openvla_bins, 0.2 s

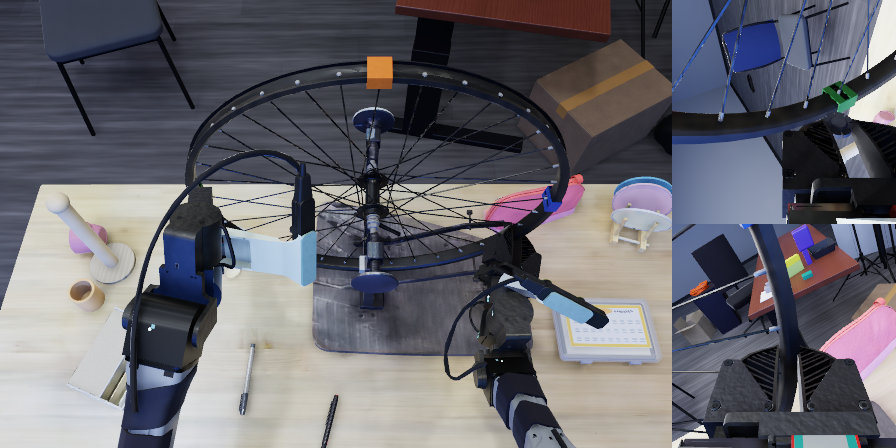R 316 12 966, 30 -85 44, 88 42 23, 18. L -197 -24 815, -17 -52 84, 0 85 52, 28. Camera 1117, -3 -48 -88

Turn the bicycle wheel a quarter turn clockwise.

128 128 128 128 128 128 36 128 128 128 128 128 129 58
